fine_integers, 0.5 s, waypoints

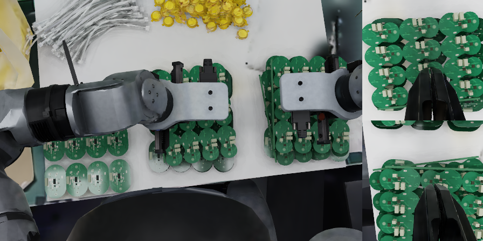R 207 -176 64, 2 44 -90, 100 -4 0, 0. L 208 -25 57, 0 -41 -91, -100 5 -2, 0. Camera 100 -2 726, 15 -1 -99, -6 -100 0
20693,-17627,6433,-20040,-19334,-4704,0,20778,-2476,5747,19420,-20397,4347,0

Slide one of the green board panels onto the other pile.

20954,-23153,6143,-20340,-19185,-4542,0,21684,-7874,6217,19227,-20489,4373,0
